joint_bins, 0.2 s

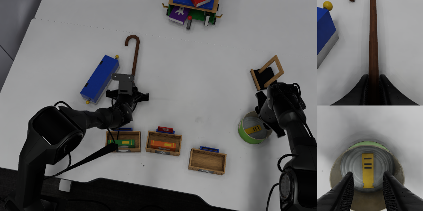R joints 4 111 -79 -11 58 70, 391 -313 93, 9 -15 -99, -87 -50 -1, 30. L joints -31 125 -61 -63 -31 35, 463 146 20, 77 7 -63, 9 -100 0, 11. Camera 30 -37 944, 38 7 -92, 19 -98 0

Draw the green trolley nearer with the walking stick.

128 128 128 128 128 128 76 129 114 128 112 135 148 0
